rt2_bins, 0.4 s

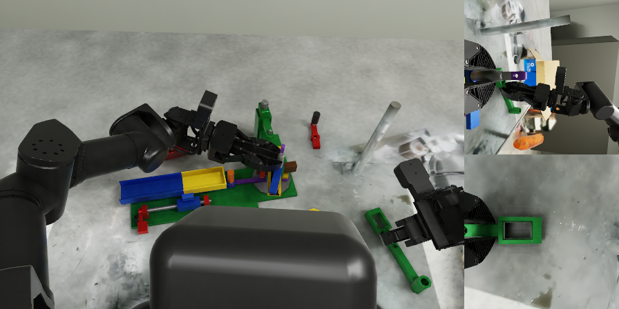R 342 -338 20, 24 9 -97, 35 -94 0, 16. L 462 -64 150, -24 -96 -16, -97 24 0, 14. Camera -20 18 833, 59 2 -81, 4 -100 0

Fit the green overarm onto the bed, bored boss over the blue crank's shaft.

0 128 127 143 128 128 128 247 128 128 128 128 128 128 255
